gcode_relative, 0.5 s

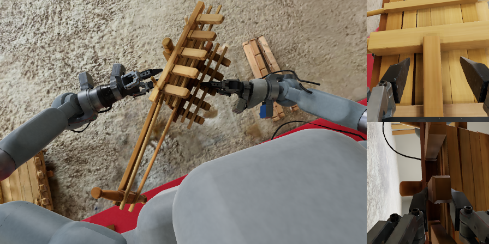R 358 -87 348, 34 92 18, -14 -14 98, 22. L 399 31 427, 1 -99 11, 10 11 99, 61. Camera 108 58 1191, 18 -6 -98, -31 -95 0

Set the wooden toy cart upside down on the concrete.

T1 G91 G1 X1.0 Y1.0 Z2.0 A0.3 B-0.2 C0.0 S0.0
T2 G91 G1 X0.5 Y-16.3 Z1.4 A0.0 B0.4 C0.2 S61.6
